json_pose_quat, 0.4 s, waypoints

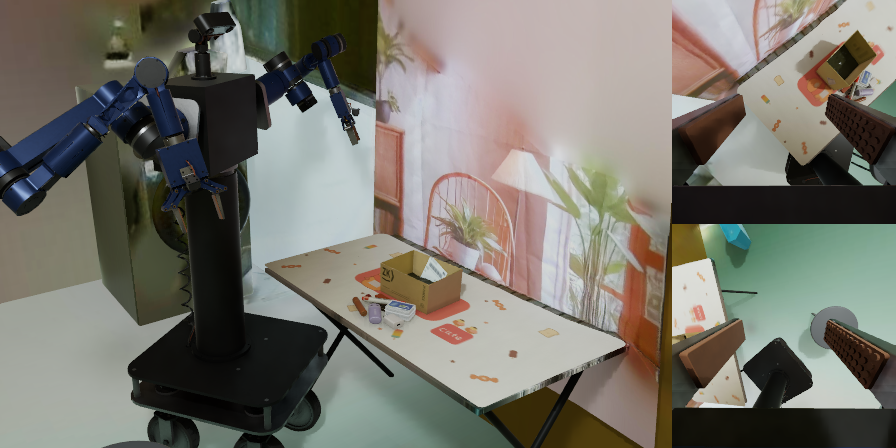R 237 -505 425, 29 1 -96, -65 -73 -20, 75. L 264 433 404, 40 2 -92, 24 -97 8, 75. Camera 941 -1612 897, -32 88 -34, 94 34 0
{"right": {"position": [0.237, -0.505, 0.425], "rotation": [0.058, -0.920, 0.364, -0.133], "gripper": 0.075}, "left": {"position": [0.264, 0.433, 0.404], "rotation": [0.016, 0.970, 0.129, 0.205], "gripper": 0.075}}

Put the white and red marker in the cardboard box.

{"left": {"position": [0.300, 0.344, 0.341], "rotation": [0.010, 0.989, 0.050, 0.142], "gripper": 0.074}}
